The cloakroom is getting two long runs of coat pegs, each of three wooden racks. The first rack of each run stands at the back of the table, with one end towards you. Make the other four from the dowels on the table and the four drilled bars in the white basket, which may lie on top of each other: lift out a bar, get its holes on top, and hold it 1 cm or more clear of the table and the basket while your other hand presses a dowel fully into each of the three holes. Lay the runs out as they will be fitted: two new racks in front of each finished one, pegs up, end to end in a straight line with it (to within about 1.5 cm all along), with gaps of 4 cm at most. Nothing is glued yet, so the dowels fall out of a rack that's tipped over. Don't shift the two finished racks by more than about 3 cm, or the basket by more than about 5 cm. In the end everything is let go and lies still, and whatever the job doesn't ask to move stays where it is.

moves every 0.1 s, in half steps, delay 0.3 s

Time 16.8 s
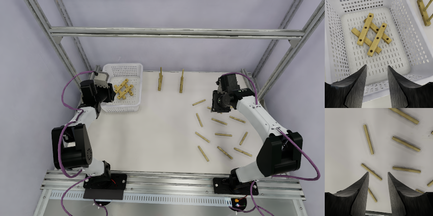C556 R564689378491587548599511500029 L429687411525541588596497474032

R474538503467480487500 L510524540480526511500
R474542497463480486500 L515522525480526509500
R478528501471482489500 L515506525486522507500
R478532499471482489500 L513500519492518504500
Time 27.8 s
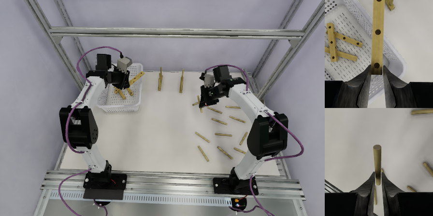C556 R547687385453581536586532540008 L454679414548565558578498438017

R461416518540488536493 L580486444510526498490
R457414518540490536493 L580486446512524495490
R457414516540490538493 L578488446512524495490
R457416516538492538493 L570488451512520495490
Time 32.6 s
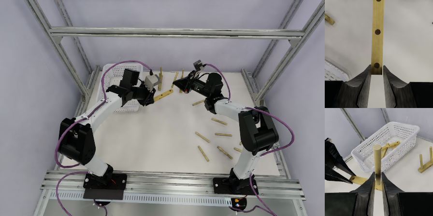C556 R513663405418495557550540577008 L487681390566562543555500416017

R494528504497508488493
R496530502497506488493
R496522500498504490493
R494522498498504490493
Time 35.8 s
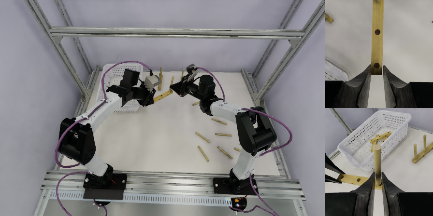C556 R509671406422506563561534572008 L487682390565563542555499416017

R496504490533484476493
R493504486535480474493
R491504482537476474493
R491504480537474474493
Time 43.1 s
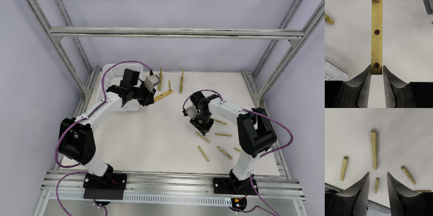C556 R555716358498600502564500577026 L487681390566563542554500416017

R504500494
hold
hold
hold
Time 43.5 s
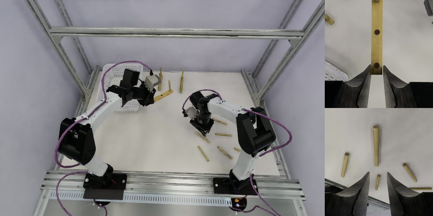C556 R555715357500600498563501577026 L487681390566563542554500416017

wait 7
R498514502
R498528502
R498540500
R500548496
R504550490
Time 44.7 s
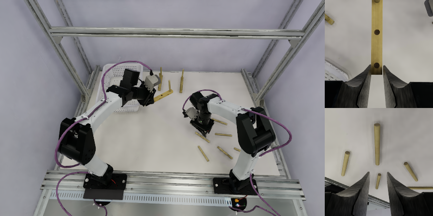C556 R555716357500600498563501577026 L487681390566563542554500416017

R504544490
R504538490
R504534490500502500500
R504532490
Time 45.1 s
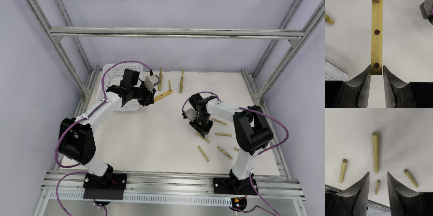C556 R555721358500600499563501577026 L487681390566563542555500416017

R503532488
R503532488
R505526488
R505522486
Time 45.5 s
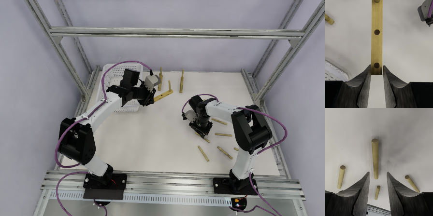C556 R555724358499600500563500577026 L487681390566563542555500416017

R505516486
R505514486
R507514484494500498500
R507514484494500498500
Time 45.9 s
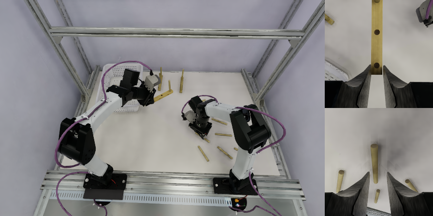C556 R555725358499600501563500577026 L487681390566563542555500416017

R507512484494500498500
R504508490
R502504496
hold
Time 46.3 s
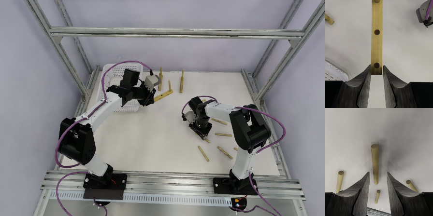C556 R555727357500600499563501577026 L487681390566563542555500416017

hold
hold
R500500500500500500474
R500500500500500500474
R500500500500502500484
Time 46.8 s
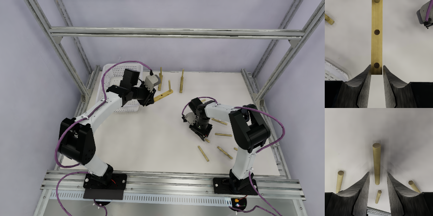C556 R556727356500600498563501577026 L487681390566563542555500416017

R500500500500500500493
R500500500500500500493
R500500500500500500493
hold
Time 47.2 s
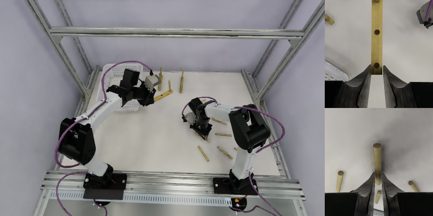C556 R556727356500600498563501577008 L487681390566563542555500416017

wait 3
R500484500
R500468500
R498432502502502504493
R492396506506502510493
R481372517515504525493
R469362525524506541493
R465372522526508549493
R463386520524508553493
R459394520525506555493
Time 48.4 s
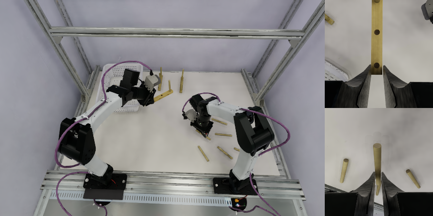C556 R554715358494600502564502577008 L487681390566563542555500416017

R453396522525504559493
R451392526529504561493
R447390532531504563493
R445388533533506563493
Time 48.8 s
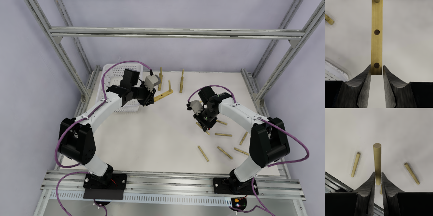C556 R552704358476597511566508574008 L487681390566562542555500416017

R443388533533506563493
R441390533533506565493
R439394533533504565493
R436400535531504565493
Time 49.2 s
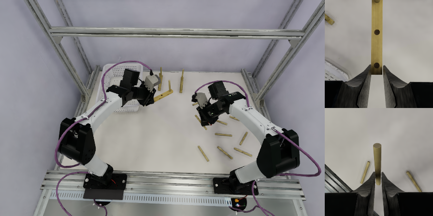C556 R546691362452584524566517573008 L487681390566562542555500416017

R430398539533504565493
R422398546535504564493
R416394550537504564493
R410392554539504564493
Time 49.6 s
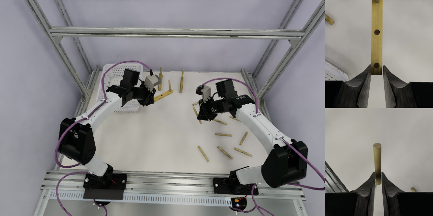C556 R539682366435567535565525572008 L487681390566562542555500416017

R404390554541502562493
R422402544536500552493
R424400546536502550493
R424406550534502550493
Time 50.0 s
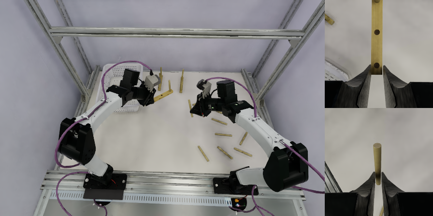C556 R529675372423546545562533571008 L487681390566562542555500416017

R434420543530502543493
R434426549530504545493
R435424557532506545493
R442426553532506543493
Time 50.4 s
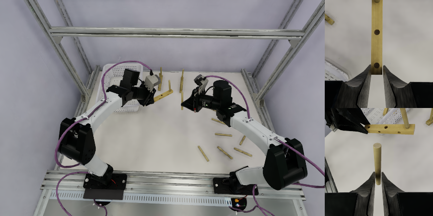C556 R519669377417525549556537574008 L487681390566562542555500416017

R441434559532504541493
R445434565534504538493
R458434552532502533493
R460432552529502529493
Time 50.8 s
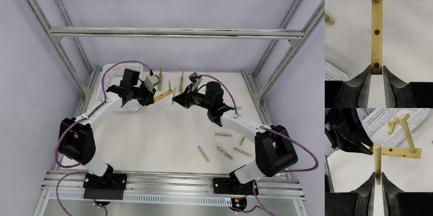C556 R510667384415510552551541576008 L487681390566562542555500416017

R464418548533502528493
R462410550535502528493
R472422535529502523493
R481440523521504515493
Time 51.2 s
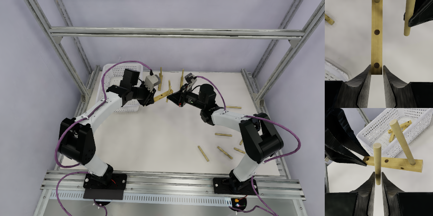C556 R505672391415503553549543576008 L487681390566562542555500416017

R487444515518506509493
R489448515516508507493
R489454517516508505493
R491460516514508503493
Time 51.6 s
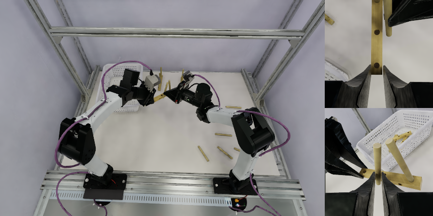C556 R501671395416497554548541577008 L487681390566562542555500416017

R491466518512508499493
R491470516512508497493
R491470516512508497493
R493466514512506499493
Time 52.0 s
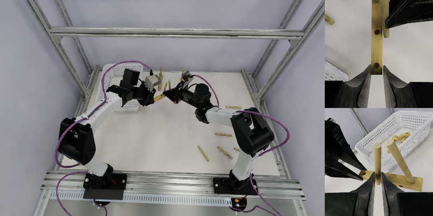C556 R500671396418498557551542575008 L487681390566562542555500416017

R495462514514504501493
R497458514514504503493
R495454514516502503493
R495454514516502503493
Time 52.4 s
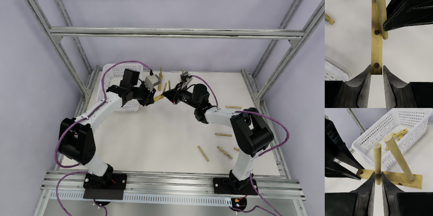C556 R500673396419501558553542573008 L487681390565563543555500416017

R495454514516502503493
R495456512516502505493
R496464510514502503493 L502502496
R498474506510502504493 L504502492
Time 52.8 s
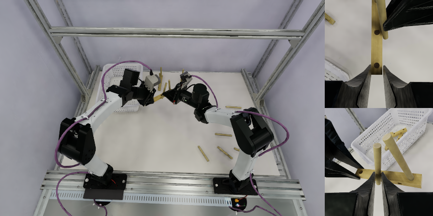C556 R500673397419501558553542574008 L487681391565563543555500417017

R500478504508502504493 L504504492
R500488500 L502504492
R500502496 L500504494
R500506494 L498504496
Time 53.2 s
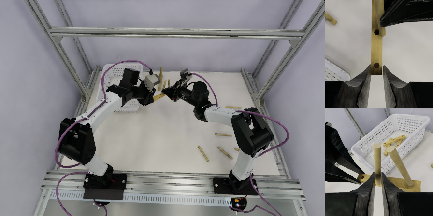C556 R499668399420496559554537575008 L487681391565562543555500416017

R500508494 L498504498
R500510494 L498504498
R500510494
R500510494
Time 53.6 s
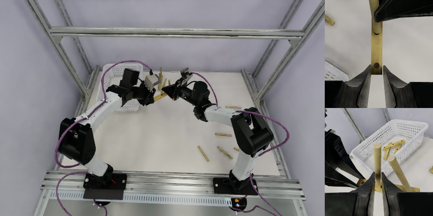C556 R499667399420495560554537576008 L487681390566562542554500416017

R500510494
R500510496
R502508496
R502508496
R500516496496500496493
R500520496496500494493
R498518496496500494493
R498518498496502492493
R500522498496502492493
R500522500496504490493
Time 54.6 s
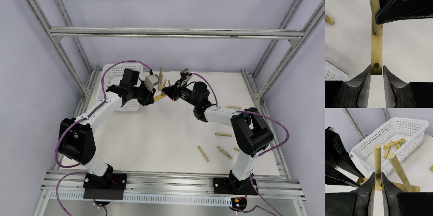C556 R499668398420496559554537575008 L487681390566562542554499416017

R502520502498504490493
R502516504498504492493
R504510504500504494493
R504508506500504496493
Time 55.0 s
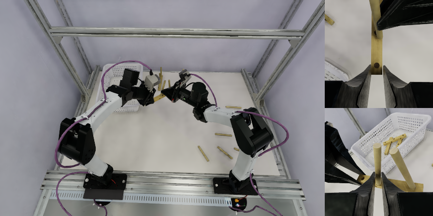C556 R498671397419500559555538575008 L487681390566562542554499416017

R506508506500504496493 L500496502
R506508506500504496493 L500496502
R504508506500504496493 L500496502
R504508504 L500496502
R504506504 L500496502
R502506502 L500496502
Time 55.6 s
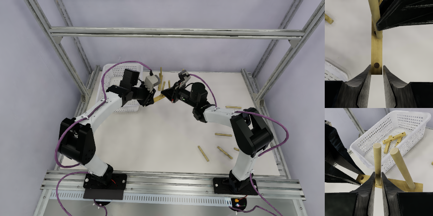C556 R498671397420501559555538574008 L487682390566563542554499416017

R502504502 L500496504
R502504500 L500496504
R500504500 L500496504
R500504500 L500496504
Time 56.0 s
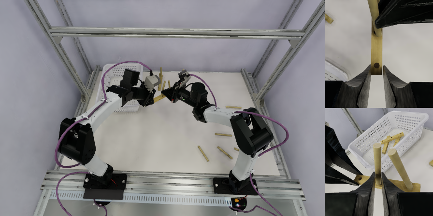C556 R498671398420501561557537574008 L487682390565563542555499416017

R500504500 L500496504
R500504500 L500496504
R500504500 L502496504
L500496504
L500496504
L500496504
R500504500498502498493 L502496502
R498506500498504498493 L502496502
R498506502504504496493 L502496502
R500502504508504492493 L502496504
R502502504512502489493 L502494504
R504502506514502489493 L502494502
R506504508513502487493 L502494502
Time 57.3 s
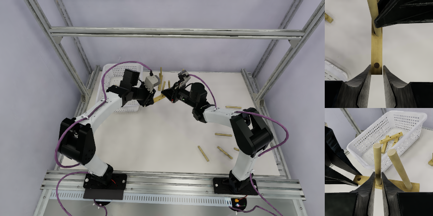C556 R498672398421501561558536573008 L486682390565563542555499416017

R506504508513502487493 L502494504
R502504504519498485493 L502494502
R498500498523494483493 L502496502
R496496494529490483493 L502496500
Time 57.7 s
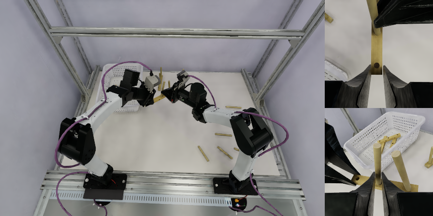C556 R498672398421503562560529575008 L487682390565563542554499416017

R494496492531486481493 L502496500
R492498490531484481493
R491498488533484480493
R492498490523488485493
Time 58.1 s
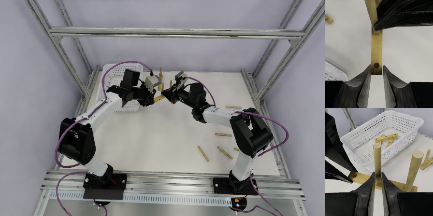C556 R498673398419503559558516580008 L487682390565563542554499416017

R494498492516492491493
R496498494510494496493
R498498496506496498493
R498498496
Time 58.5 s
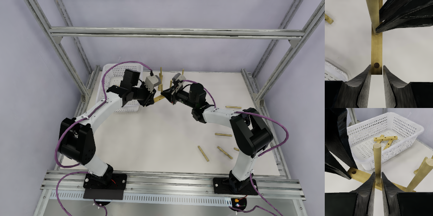C556 R497673397416503555555502584008 L487682390565563542554499416017

hold
hold
hold
hold
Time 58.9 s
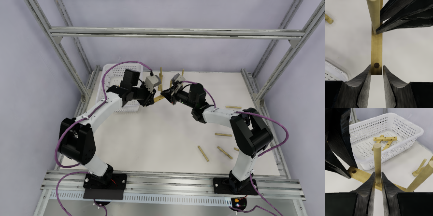C556 R497673396416503554554500584008 L487682390565563542554499416017

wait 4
R498498498500498502519
R498498498500498502519
R498498498500498502517
R500492502 L496504496
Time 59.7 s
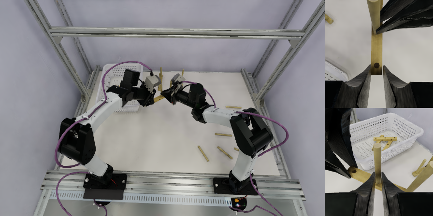C556 R497673396416503554554499584009 L487682390565563542554499416017

R500488502 L494512492494500504490
R500490502 L494512492494500504490
R500488504 L494512490494500504490
R500490504 L494512490494500504490
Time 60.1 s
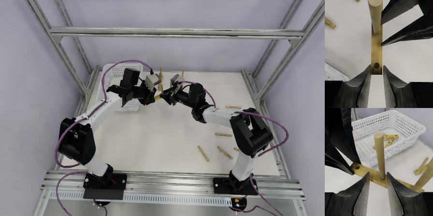C556 R497674396415504553553500585026 L488680391567560543554501416017

R500490504 L494512492494500504490
R508494498 L496510494
R518498493 L496506498
R543496478 L498504500
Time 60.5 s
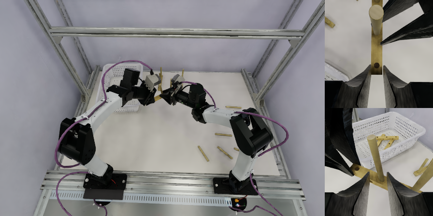C556 R497673396415503553553499585026 L488680390567562542554500416017

R562486463
R557470469
R567474479504496492500 L500500506
R570488489503490480500 L500500506
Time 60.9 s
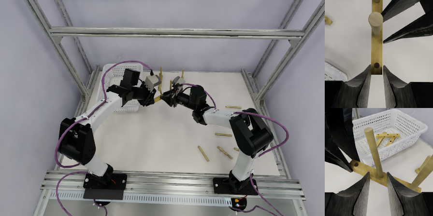C556 R500676393415504552552500585026 L487681389566563541554498416017

R564508489499488476500 L500498506
R566526499498486464500 L500500506
R554536504498478456500 L502500506
R553542512498474448500 L500500506
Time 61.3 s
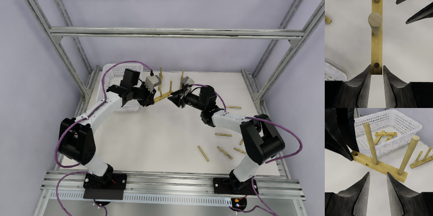C556 R511673392415506552551497586026 L487681389566563541553499415017

R557534519500472446500 L500500504
R561548521497472444500
R561572513491470440500
R562582505487468441500
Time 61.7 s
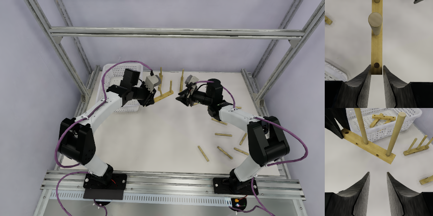C556 R519675395413521545543487589026 L487681389566563541553499415017

R564578501487468441500
R566570499489468442500
R568564497489468442500
R570564499489470440500
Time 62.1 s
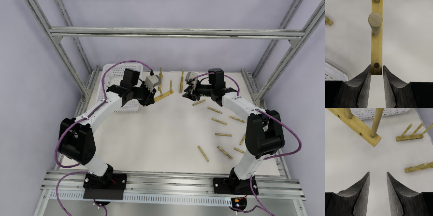C556 R527681400417541538531478593026 L487681390566563541553499415017

R570564499489472440500
R568564499489472438500
R564564497487472439500
R560562499487472439500
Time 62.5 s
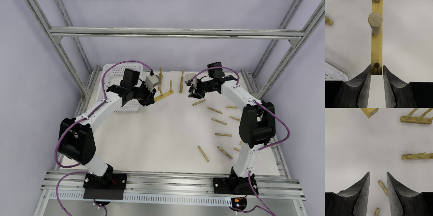C556 R535689405427563526511473596026 L487681390566563541553499415017

R558562499487472441500
R554562500487472439500
R546560498487472439500
R538556496489472438500
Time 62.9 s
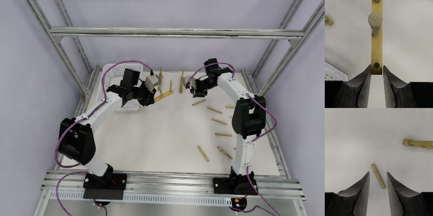C556 R543697410443580519494473596026 L487681390566563542553500416017

R534554494487472441500
R532538489488478455500
R532530491488480459500
R531526487488482463500
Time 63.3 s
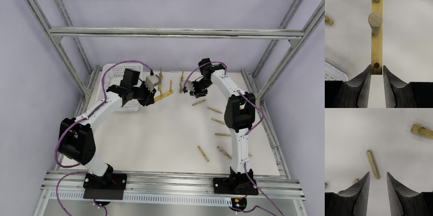C556 R547706414464592513477478595026 L487681390566563542554500416017

R528522491490482462500
R519520485489484468500
R517520481487486473500
R517516483489486474500
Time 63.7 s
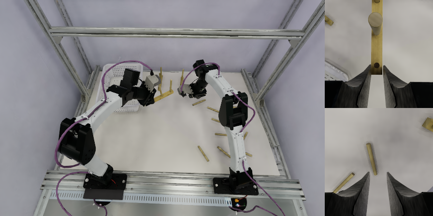C556 R550711417478597511468482593026 L487681390566563542554500416017

R519514485489488474500
R517512483489488476500
R515512483487488479500
R513512479487488481500
